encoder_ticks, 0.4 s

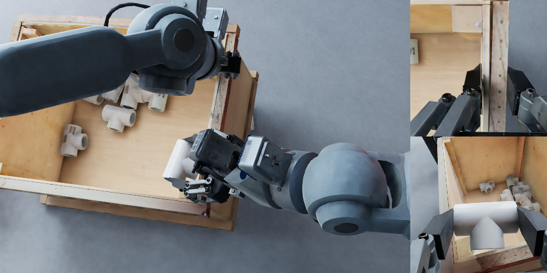R joints -7 46 -56 131 76 -41 23, 306 103 395, 25 67 -70, 93 -38 -3, 60. L joints 152 53 -96 -102 -150 20 -44, 470 25 321, 20 -29 -94, -15 -95 26, 20. Camera 131 63 1330, 22 0 -98, 0 -100 0
1973,2570,1410,3536,2911,1583,2309,60,3773,2656,952,887,340,2273,1552,20

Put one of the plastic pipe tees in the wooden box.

2037,2693,1331,3454,2963,1587,2433,19,3773,2656,952,887,340,2273,1552,0
